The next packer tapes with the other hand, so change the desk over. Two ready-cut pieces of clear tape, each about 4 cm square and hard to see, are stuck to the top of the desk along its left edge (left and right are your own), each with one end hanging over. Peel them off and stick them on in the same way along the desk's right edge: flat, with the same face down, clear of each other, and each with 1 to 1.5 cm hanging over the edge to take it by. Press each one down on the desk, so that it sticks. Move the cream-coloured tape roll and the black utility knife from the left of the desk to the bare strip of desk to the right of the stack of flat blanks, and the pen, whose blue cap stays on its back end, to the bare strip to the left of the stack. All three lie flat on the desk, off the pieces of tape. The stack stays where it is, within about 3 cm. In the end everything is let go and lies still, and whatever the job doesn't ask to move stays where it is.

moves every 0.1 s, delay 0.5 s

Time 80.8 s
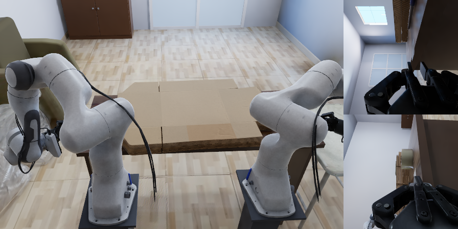C537 R682723541425503566504600500001e656635477 L372727531568499573501600500024e375620471

R498503498 L505498499
R498503498 L504498499
R498503498 L504498499
R498503498 L503499499
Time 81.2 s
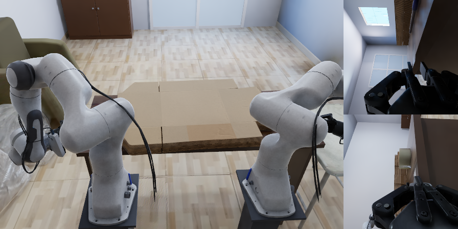C537 R680725541425502566503600500001e656636477 L376727532569497572504600500024e376621472

R498503498 L501500499499500500476
R498503499 L499501499500500501476
R499502499 L498501500500499500480
L498501500500499500490
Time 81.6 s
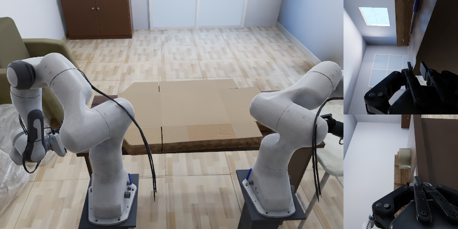C537 R680725541425502566503600500001e656636477 L377727532569497572505600500024e376620472

hold
hold
hold
hold
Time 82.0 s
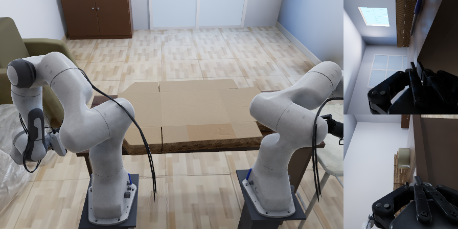C537 R680726541425502566503600500001e656636477 L378726531569497572505600499006e377619472

hold
hold
hold
hold
